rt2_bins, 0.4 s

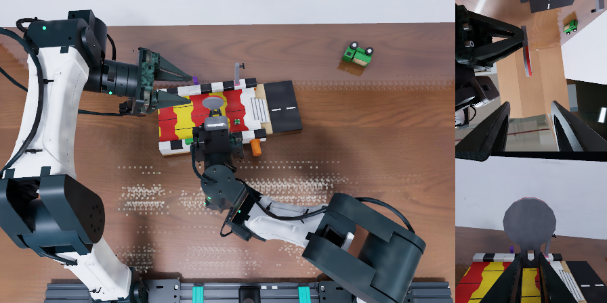R 361 70 197, 100 6 1, 6 -99 8, 17. L 368 122 288, 6 -92 -40, 99 1 12, 45. Camera 54 30 794, 35 2 -93, 0 -100 -2

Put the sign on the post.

0 128 128 128 128 128 128 225 127 128 118 128 131 129 129
